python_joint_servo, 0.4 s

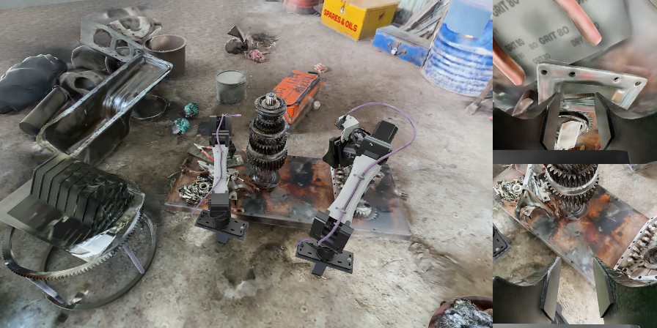R joints -18 55 84 -82 -55 -47, 182 -137 446, 58 68 -46, 76 -65 0, 41. L joints 20 148 112 -46 -4 -24, 452 367 25, 11 11 -99, 69 -72 0, 44. Camera -552 -68 1095, 67 21 -72, 31 -95 1
right.servo_j([-0.307, 0.957, 1.458, -1.423, -0.964, -0.825])
right.gripper.move(0.041)
left.servo_j([0.341, 2.582, 1.953, -0.803, -0.064, -0.419])
left.gripper.move(0.044)

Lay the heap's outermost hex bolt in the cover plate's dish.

right.gripper.move(0.042)
left.servo_j([0.341, 2.584, 1.947, -0.799, -0.063, -0.410])
left.gripper.move(0.030)
